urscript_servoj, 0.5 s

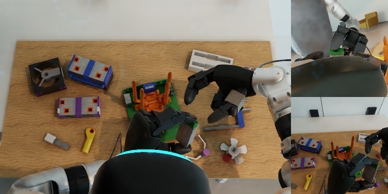R joints -47 -45 43 31 36 13 61, 268 -77 168, -72 69 4, 65 70 -31, 54, tips -32 51 137, -33 113 128, -56 40 57. L joints -22 28 -73 3 22 -8 69, 220 -61 152, 21 -96 -16, 56 -2 83, 63, tips 8 47 133, 8 121 137, 43 42 57. Camera 0 0 859, 38 4 -92, 9 -100 -1
servoj([-0.8194, -0.7795, 0.7565, 0.5469, 0.6249, 0.2275, 1.0683]) # right
rq_move(109) # right
set_thumb([-0.032, 0.051, 0.137]) # right
set_index([-0.033, 0.113, 0.128]) # right
set_middle([-0.056, 0.040, 0.057]) # right
servoj([-0.3883, 0.4925, -1.2805, 0.0583, 0.3813, -0.1453, 1.2106]) # left
rq_move(85) # left
set_thumb([0.008, 0.047, 0.133]) # left
set_index([0.008, 0.121, 0.137]) # left
set_middle([0.043, 0.042, 0.057]) # left

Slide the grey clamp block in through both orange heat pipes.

servoj([-0.7784, -0.8093, 0.7577, 0.4308, 0.6447, 0.2798, 1.0235]) # right
rq_move(92) # right
rq_move(206) # left
